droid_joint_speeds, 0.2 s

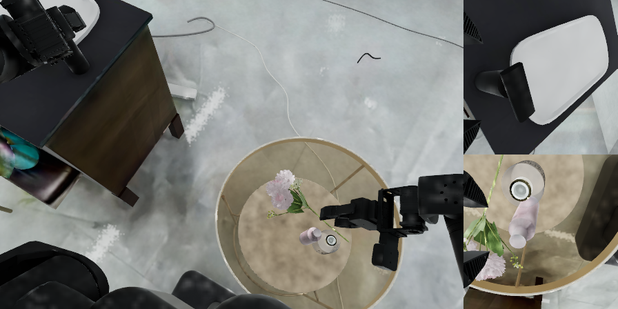R joints -53 -26 56 -58 82 -79 16, 401 -100 149, -17 46 -87, -21 85 49, 51. L joints 51 73 65 -118 131 19 90, 370 626 485, 31 64 -71, 90 -44 0, 86. Camera 142 65 989, 33 18 -93, 48 -87 0

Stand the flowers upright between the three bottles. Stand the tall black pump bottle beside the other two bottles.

[-0.41, 0.16, 0.73, -0.32, 1.17, 0.12, -1.15, 0.52, 0.28, 0.03, 0.22, -0.01, 0.04, -0.08, -0.06, 0.10]
